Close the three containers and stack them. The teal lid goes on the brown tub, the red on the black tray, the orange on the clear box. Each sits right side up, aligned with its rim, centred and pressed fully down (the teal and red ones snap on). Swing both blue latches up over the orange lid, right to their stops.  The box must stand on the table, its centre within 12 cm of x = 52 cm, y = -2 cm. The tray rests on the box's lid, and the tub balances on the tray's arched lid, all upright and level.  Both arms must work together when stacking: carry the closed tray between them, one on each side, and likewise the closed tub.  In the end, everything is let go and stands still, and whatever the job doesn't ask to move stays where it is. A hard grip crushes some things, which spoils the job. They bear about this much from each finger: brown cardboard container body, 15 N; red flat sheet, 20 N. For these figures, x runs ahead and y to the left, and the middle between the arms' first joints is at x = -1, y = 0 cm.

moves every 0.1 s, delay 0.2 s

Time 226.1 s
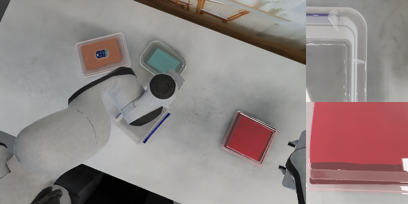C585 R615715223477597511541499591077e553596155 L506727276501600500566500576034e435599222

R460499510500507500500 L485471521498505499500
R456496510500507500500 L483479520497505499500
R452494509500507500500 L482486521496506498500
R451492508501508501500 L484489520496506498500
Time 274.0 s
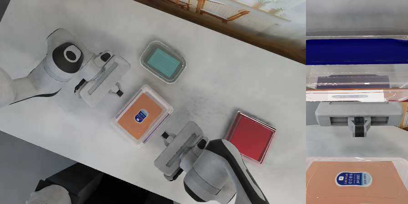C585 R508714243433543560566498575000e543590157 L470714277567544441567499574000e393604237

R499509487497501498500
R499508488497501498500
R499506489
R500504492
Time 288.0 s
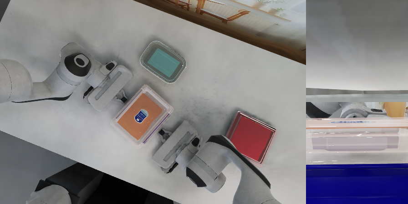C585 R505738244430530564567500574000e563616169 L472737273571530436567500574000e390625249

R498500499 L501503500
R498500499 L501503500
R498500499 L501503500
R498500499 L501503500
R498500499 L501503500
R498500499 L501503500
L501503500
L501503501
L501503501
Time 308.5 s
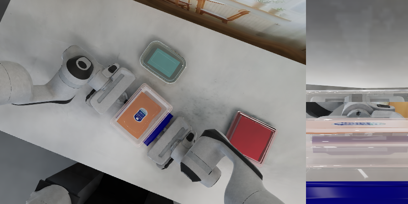C585 R500738248428531562565499576000e559615175 L475734270571529436567499575000e390624248

R500501503 L502504499
R500501503500500501500 L502505499500499500500
R500500503 L502505499
R500500502501500502500 L502506500499499499500
R500499502 L501507500
R501499502501500503500 L501508500498499498500
R501498502502500503500 L501508500498499498500
R501496501502500504500 L500507501497499497500
R502494500503500504500 L499505501497499496500
R503492500503500505500 L498503502496499496500
R503492499503500505500 L499503502497499496500
R503493499503500504500 L499503503497499497500
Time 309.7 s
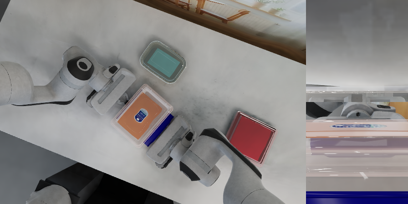C585 R499737249428530563566499575000e558615175 L475734270572529437566500575000e390624248

R502494498502500503500 L500504503498499497500
R502495498502499503500 L500504503498500497500
R502495498502499503500 L500504503498500497500
R502495498502499503500 L500504503498500497500
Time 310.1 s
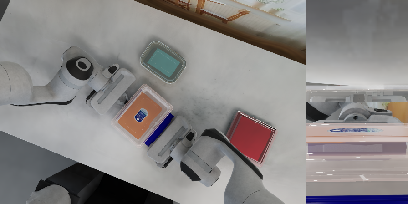C585 R500737249428529563566499575000e559615174 L475734270572528436566500575000e389624248

R502495498502499503500 L500504503498499497500
R502495498502499503500 L500504503498499497500
R501496497501499503500 L500504503498499498500
R500498497 L500504503498500498500
R499499497 L501503504
R497500498 L501503504
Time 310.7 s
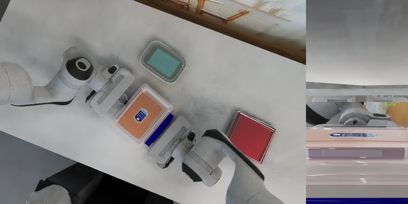C585 R501735249428527564566498575000e559615174 L475734269572527436566500575000e389624248

R497500499 L501503504
R497500499 L501504504
R497500499 L501504504
R497500499 L501504504
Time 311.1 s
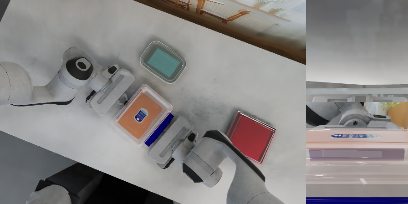C585 R501735249428527564566498575000e560615173 L475734269572527436566500575000e389624249

R497500499 L500503503
R497500499 L500503503
R498500499 L500503502
R498500500 L500503502
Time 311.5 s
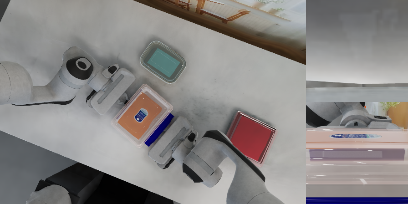C585 R501735249427527563566498576000e560615173 L475734270573526436566499575000e389625249

L500503502
L500503502
L500503502
L500503502
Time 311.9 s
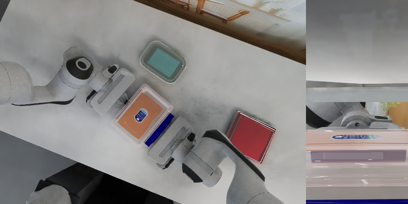C585 R500735248427526563565499576000e560615173 L475734270573526436566499575000e389625249

L499502502
L499502501
hold
hold
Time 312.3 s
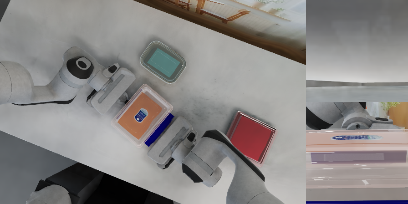C585 R500735248427526563565500576000e560615173 L475735270573525436566499575000e389626249

L498500499
L498499499
L498499499
L498499499
L498499499
L498499499
R503500499 L496499501
R505500497 L494498503
R507499495500500499500 L492498505
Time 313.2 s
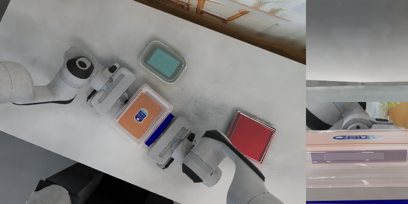C585 R500735248427526563565500576000e560616173 L475735270573525436566499575000e388627249

R508499493 L491498507501500502500
R506499494 L493498505
R506498492499500499500 L494498505
R506498491 L494497504
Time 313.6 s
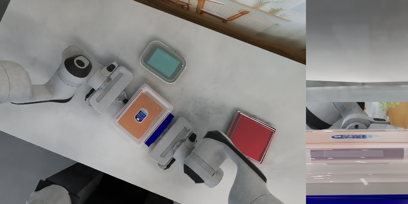C585 R502735248427526563566500576000e561616172 L473735272573525437566499575000e387627249

R504497492 L495497503
R503497493 L496497502
R502497494 L497497501
R502497495 L498497500
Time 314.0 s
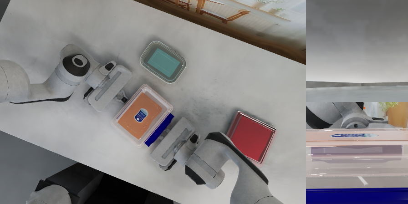C585 R503735247427526564566500575000e561615171 L472735273573525437566498575000e387627249

R502497495 L499498500
R502497496 L499498500
R502497496
R502497496
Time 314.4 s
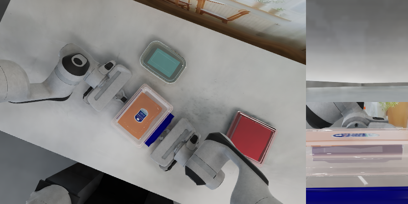C585 R503735247427526563566500575000e561615171 L472735273573526437566499575000e387627249

R502497497
R501498498
R501498498
R500498498
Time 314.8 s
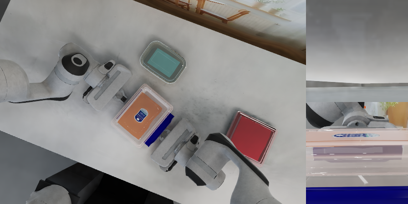C585 R503735246427527563566500575000e561614171 L471734274573526437566499575000e387626249

R500498498 L501500498
R500498498 L501500498
R501498499
R501498499
hold
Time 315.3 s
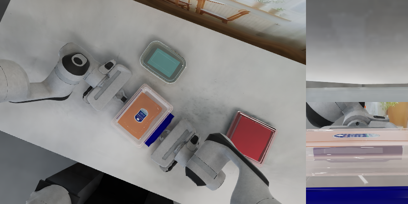C585 R503735246427527563566500575000e561614171 L472734273572526436566500575000e387626249

hold
hold
hold
hold
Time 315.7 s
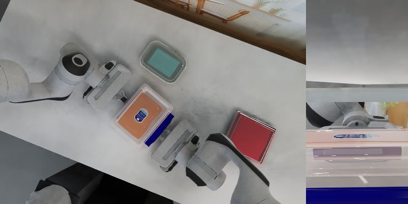C585 R504735246427527563566500575000e561614171 L472734273572526436566500575000e388626249

hold
hold
hold
hold
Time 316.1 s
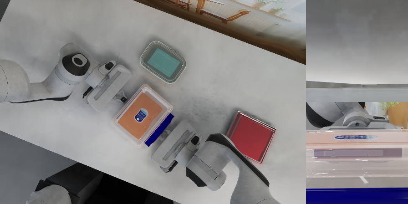C585 R503734246427527563565500576000e560613171 L472734273572526436566500575000e388626249

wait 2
R503501498499501499500 L498500502
R505501496 L497500503
R507501494 L495500504501499500500
R509500493 L494500506
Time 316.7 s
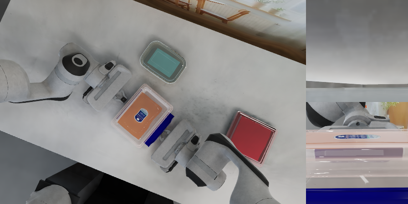C585 R504735245427528563565500576000e560613171 L471734273572527436566500575000e388626249

R507499494 L495500505
R507498494500499500500 L495500505
R507498493 L495501505501500500500
R507498494 L496501505
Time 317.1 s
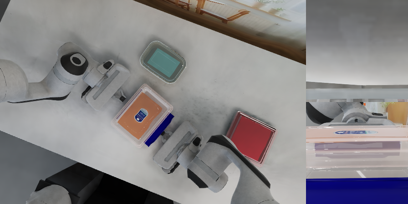C585 R506735244428529563565500576000e559612170 L470734274573527437566500575000e387625249

R508498493 L495501505
R508498493500500500500 L495501506501500500500
R507498494 L495500505
R505498495 L496500505
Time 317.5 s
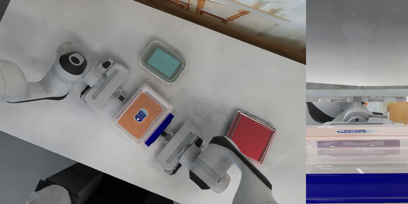C585 R507735243427529562565500576000e559611170 L469734275573528437565500576000e387625248

R503498497 L498500504
R501498498 L499501503
R501498498 L499501502
R501499498 L499501502
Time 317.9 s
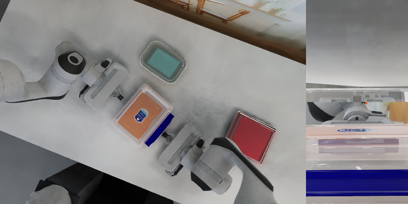C585 R508735242427530562564500576000e559611169 L468734275573528438565500576000e387625248

R501499498 L499501502
R501499498 L499501502
R501499498 L499501502
R502498498 L499501502
R502498499 L499501502
R501498499 L499501503
R500499500 L500501502
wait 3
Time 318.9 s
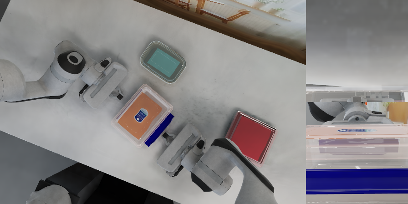C585 R508735241427530562565500576000e559611169 L468734276573529438565499576000e387625248

R500503500500500499500 L501501501500500500500
R500507500 L500501501
R498508502499500498500 L503502499501500501500
R495509504 L505502497
R495509504 L506502497
R493510506 L508503495
R492510508 L510503493
R492510509 L510503492
R491511511 L511504491
R491511513 L512504491
R492511513 L511504492
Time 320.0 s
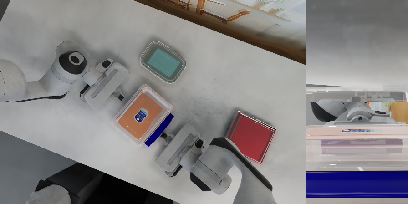C585 R507735241426530561563500577000e559611170 L469734275572529437566500575000e387625248

R494511512499502498500 L510503494
R496511511499503498500 L508503495
R498511510499503498500 L507503496
R498510509499503498500 L506503497
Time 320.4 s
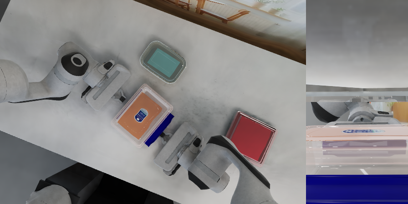C585 R505735242426529560563500578000e559611171 L470735274571529436567500574000e388625248

R498510509499502498500 L506503497
R498510509499502498500 L506503497
R498510509499502498500 L506503497
R498510509499502498500 L506503497
R498510509499502498500 L506502497
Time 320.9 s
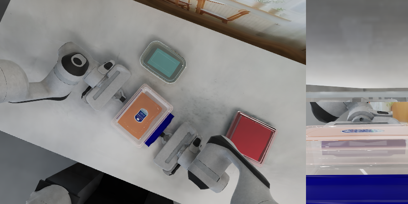C585 R505735242426529560563501577000e559612171 L470735273571530437567500575000e388625248

R498509508 L505500498
R498507506 L503500499
R499504503
hold
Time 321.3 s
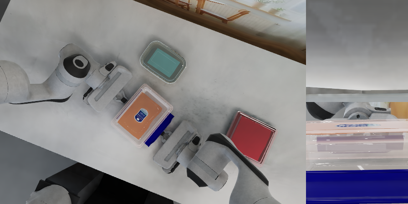C585 R505737245427531561564501576000e559613172 L472736272572530437566500575000e388625248

hold
R502499499
R502498498
R502498498
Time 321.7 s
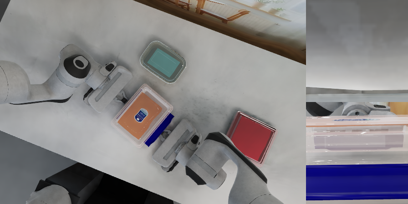C585 R504738245427531561565501576000e560614173 L472736272572530438566500576000e388625248

R501498498
R501498498
R502498498
R501498498
R501498498
R503497497 L498498502
R504496496 L496496503
R506495494 L495495504
R507493493 L494493505
R506495494 L496495504
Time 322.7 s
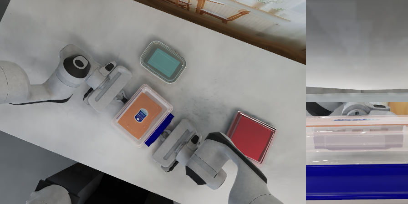C585 R504738245427531561565500576000e560615173 L472735273573530438565499576000e388625248

R506496494 L497496503
R503497496 L501497500
R500498498 L503498497
R500498498 L504498497
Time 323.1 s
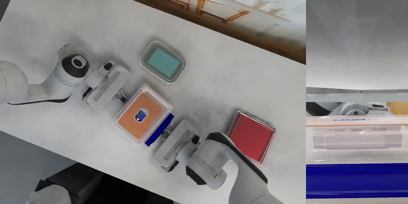C585 R505738245428531562565500576000e560615173 L471735273573530438565499576000e387624248

R500498498 L504498497
R500498498 L503498498
R500498498 L503498498
R500498498 L503498498
R500498498 L503498498
R500498498 L503498498
R500498498 L503498498
R500498498 L502498498
R500498498 L501498499
R500498498
R500498498
R501498498
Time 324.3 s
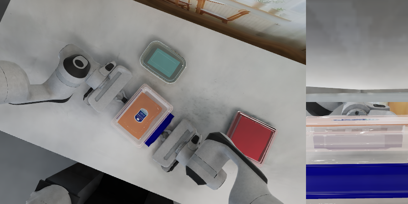C585 R505738245428531562565500576000e560614173 L472735273572530438565499576000e388624248

R501498499
hold
hold
hold
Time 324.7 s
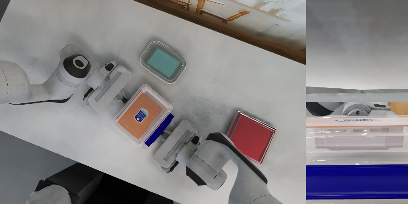C585 R505738245428532561565500576000e559614172 L472735273572530438565499576000e388624248

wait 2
R501499499 L498498501
R503497497 L496497502
R505496496 L495496503
R506496495 L494495504
R504498497 L495497502
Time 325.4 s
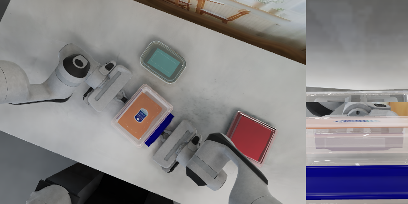C585 R505738244428532561565500576000e559613172 L472735273572531438565499576000e388624248

R502500498 L497500501
R498501501 L500502498
R496502503 L503503496
R496502504 L503503495
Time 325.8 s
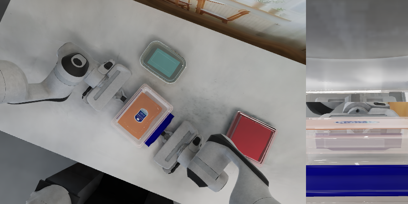C585 R506737244428532562565499576000e559612172 L471734274572531438565498576000e388623248

R496502504 L503503497
R497502503 L503502498
R498502503 L503502499
R499502503 L503502500
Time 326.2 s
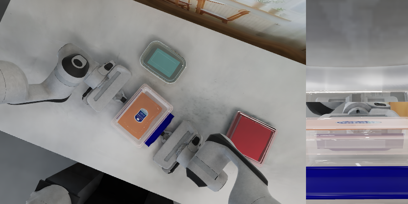C585 R505737244428532561564500576000e558613172 L471734273572530438565499576000e388623248

R500502503 L502502500
R500502503 L502502500
R500502503 L502502500
R500502503 L502502500
R500502503 L502502500
R500502503 L502502500
R500502503 L502502500
R500502503 L502502500
R499501503 L502502500
R499501502 L502502500
L501502501
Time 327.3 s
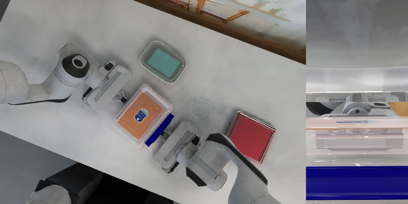C585 R505738244428531561565500576000e559613173 L472734273572530438566499575000e388623248

L501502501
L501502501
R501498499 L499500503
R503497497 L497498505
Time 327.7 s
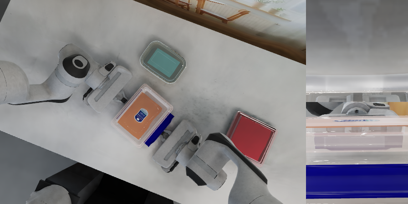C585 R505738245428531562565500576000e559614173 L472734272572530438566499575000e388623248

R504496496 L496496506
R506495494 L494494507
R505496495 L495495507
R504497495 L495496506
R501498497 L498497503
R498499499 L501497501
R497499500 L502498500
R497499500 L501498500
R498499500 L501498501
hold
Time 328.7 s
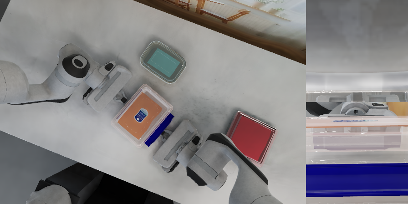C585 R505738245428531562565500576000e559614173 L472734273572530438565499576000e388624248

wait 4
R497499501 L501498499
R496499502 L503498498
R495499504 L504498496
R494500505 L505499495
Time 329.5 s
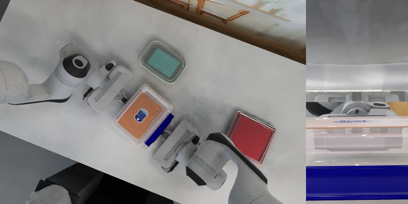C585 R504738245427531562565500576000e559614173 L473734273572530438565499576000e388623248

R494500506 L505500493
R494501507 L506501493
R494501507 L506501492
R494502507 L506501493
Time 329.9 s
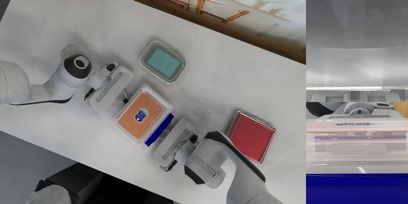C585 R502737246427530561564500577000e558614174 L474733271572529438565499576000e388623248

R495503506 L506501493
R495503506 L505501493
R497504504 L503501495
R499504503 L501501496
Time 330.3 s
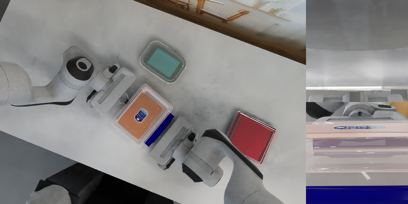C585 R500737248427530561564500577000e557614175 L476733270572529438565500576000e389623248

R500503501500501498500 L500502498
R501503501 L499504498500500500500
R502502500501501499500 L499506498
R502502500 L499508498
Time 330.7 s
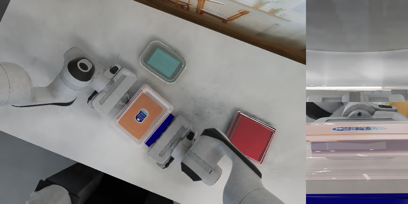C585 R500737248427530561564500577000e557614176 L477733269573529438565500576000e389623248

R502501500 L499509499499500499500
R502501499502501500500 L499511499
R503499499 L498511500498500498500
R503498499502501501500 L498511500498500497500
R504496498503501502500 L497509501498500497500
R505494497503501502500 L496507501498500496500
R505494497503501502500 L496507501498500497500
R504496496 L496507501498500497500
R503497495 L496507501
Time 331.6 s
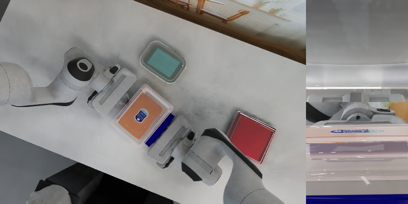C585 R500736249427528562565500576000e557614175 L477733269573527437565500576000e388624248

R502498495 L496507501
R502498495 L496507501
R502498494 L496507501
R502498494 L496507501
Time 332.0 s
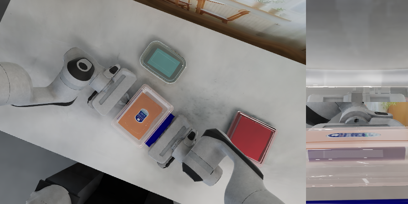C585 R501736249427527563565500576000e558614175 L477733269573526437565500576000e388625249

R502498494 L496507501
R502498494 L497507501
R502498494 L498506500
R502498495 L499506499
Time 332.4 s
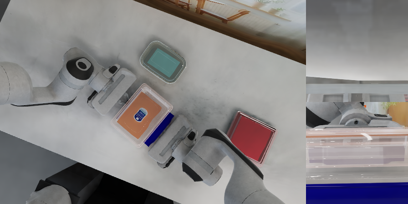C585 R501736249427527563565500576000e558614175 L476734270574523437565500576000e387626249

R501499495 L500505499
R500499497 L500505498
R499499498 L500505498
R498499499 L500505498
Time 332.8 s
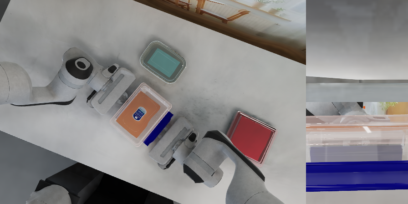C585 R501736248427526563566500575000e558614174 L476734270574523437564500577000e387627249

R498499499 L500505498
L500505498
L500505498
L501505498
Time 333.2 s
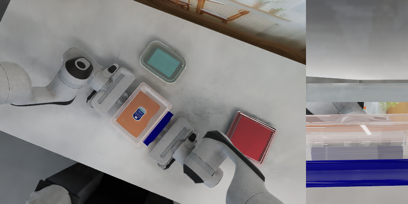C585 R501735248427526563565500576000e558614174 L475734270574523437564500577000e387627249

L501505498
L501505498
R503499498 L499504499502502501500
R505499496 L496504501503502502500
R507498494 L494503503503502502500
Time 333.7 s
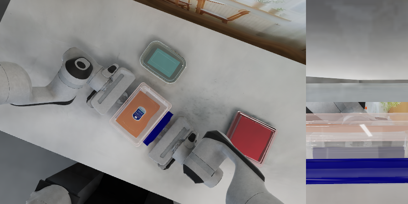C585 R501735248427526563565500576000e559614174 L475734270574523437564500577000e387627249

R508498493499500499500 L493502504503502502500
R506497495 L494501503503502502500
R507497495 L495499503503502502500
R507496494 L495497504503502501500
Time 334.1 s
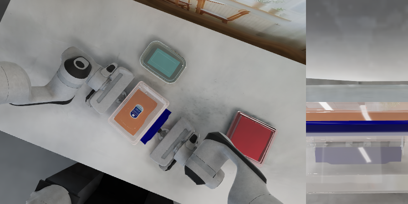C585 R503735246427526563565499576000e559614173 L474735271575524438564500577000e387627249

R506496495 L497496503502502501500
R505496496 L498496502502502501500
R504497497 L499495501502503501500
R503497498 L500495501502503501500
